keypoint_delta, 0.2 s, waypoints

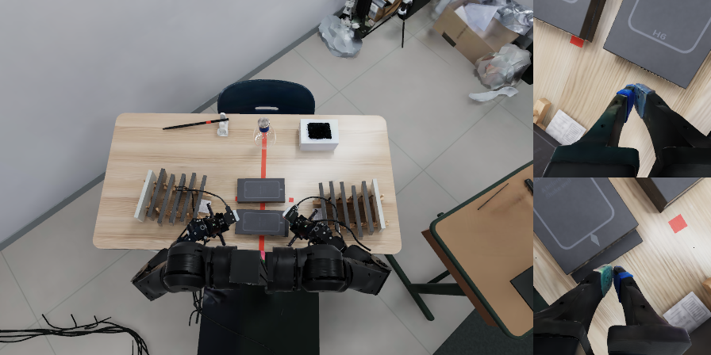R 84 1169 223, -40 85 35, 63 -2 77, 0. L -156 1168 230, 40 86 32, 40 15 -91, 0. Camera 1210, -1 94 33, 100 1 0

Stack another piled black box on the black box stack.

R496512502498497501497498501 L505510505504499498504499498
